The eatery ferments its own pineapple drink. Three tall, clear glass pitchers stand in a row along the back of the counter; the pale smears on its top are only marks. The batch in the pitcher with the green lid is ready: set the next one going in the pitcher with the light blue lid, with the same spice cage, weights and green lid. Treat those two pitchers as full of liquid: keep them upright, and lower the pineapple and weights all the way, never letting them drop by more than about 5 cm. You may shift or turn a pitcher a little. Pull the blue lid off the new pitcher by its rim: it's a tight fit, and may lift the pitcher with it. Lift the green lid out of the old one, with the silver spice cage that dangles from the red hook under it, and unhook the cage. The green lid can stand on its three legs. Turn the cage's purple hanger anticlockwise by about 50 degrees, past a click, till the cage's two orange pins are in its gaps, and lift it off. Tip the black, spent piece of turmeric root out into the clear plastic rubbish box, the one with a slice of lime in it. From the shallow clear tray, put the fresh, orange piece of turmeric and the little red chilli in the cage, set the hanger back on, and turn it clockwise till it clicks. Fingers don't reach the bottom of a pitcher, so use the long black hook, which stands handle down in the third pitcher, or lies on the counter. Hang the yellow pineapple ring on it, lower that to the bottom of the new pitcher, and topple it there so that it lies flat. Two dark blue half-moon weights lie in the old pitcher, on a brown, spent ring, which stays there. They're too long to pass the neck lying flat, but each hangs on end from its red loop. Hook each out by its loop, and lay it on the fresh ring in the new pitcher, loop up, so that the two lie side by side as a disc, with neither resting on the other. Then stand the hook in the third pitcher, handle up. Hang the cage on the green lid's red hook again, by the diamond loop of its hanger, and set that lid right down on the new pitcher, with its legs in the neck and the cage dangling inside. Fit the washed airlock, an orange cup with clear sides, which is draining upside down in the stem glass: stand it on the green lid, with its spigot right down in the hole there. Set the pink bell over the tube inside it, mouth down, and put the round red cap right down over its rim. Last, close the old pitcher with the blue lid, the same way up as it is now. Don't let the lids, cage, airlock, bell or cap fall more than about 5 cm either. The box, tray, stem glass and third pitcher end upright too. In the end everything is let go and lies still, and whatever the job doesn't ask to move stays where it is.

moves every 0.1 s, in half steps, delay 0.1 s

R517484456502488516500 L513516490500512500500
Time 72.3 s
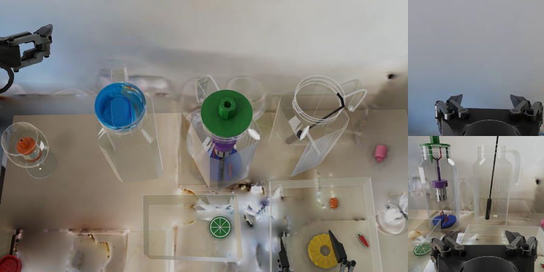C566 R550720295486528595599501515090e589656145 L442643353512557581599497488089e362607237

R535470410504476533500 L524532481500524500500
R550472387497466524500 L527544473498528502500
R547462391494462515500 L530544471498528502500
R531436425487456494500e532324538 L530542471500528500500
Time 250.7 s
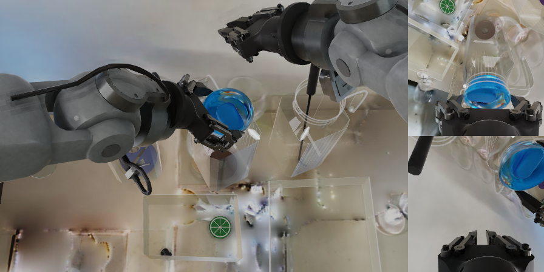C566 R512661363451567555425500434019e585559254 L515680336553577536444500583088e400583276

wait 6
L487482492
L474464485
L464444480
L463438475
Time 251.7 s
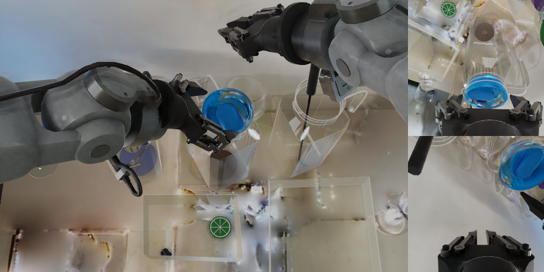C566 R512661363451567555425500434019e585559254 L511675334552577536443500583088e397582272

L463432473
L463430473
L480454485e482476451
L495482495e501482478
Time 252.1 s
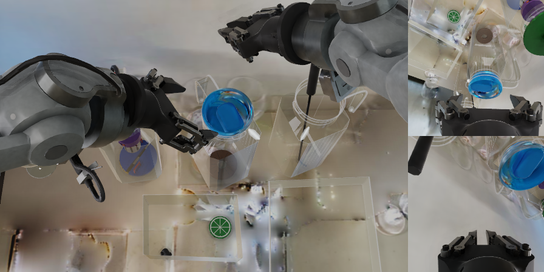C566 R512661363451567555425500434019e585559254 L503662329553577536444500583088e389579261

hold
hold
hold
L502496502
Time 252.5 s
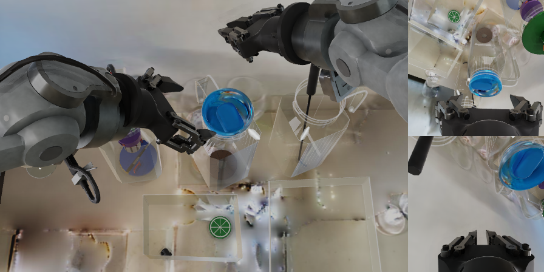C566 R512661363451567555425500434019e585559254 L503663329553577536444500583088e389577259

hold
hold
hold
hold
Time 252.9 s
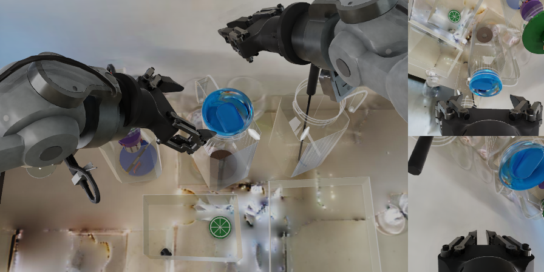C566 R512661363451567555425500434019e585559254 L503663329553577536444500583088e389577259

hold
hold
hold
hold
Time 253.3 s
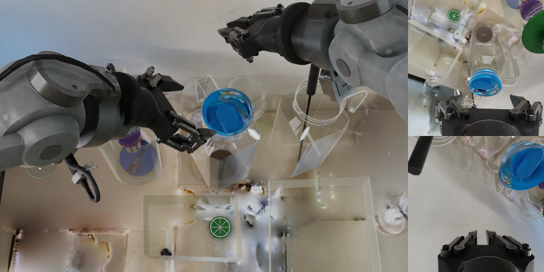C566 R512661363451567555425500434019e585559254 L503662329553577536444500583088e389577259

hold
hold
hold
hold
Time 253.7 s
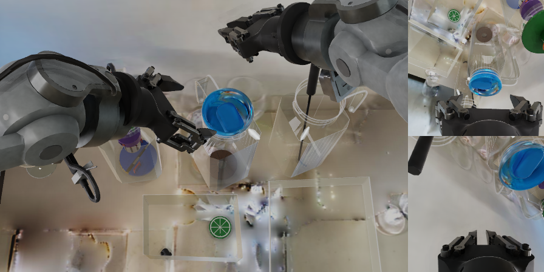C566 R512661363451567555425500434019e585559254 L503662329553577536444500583088e389577259

done
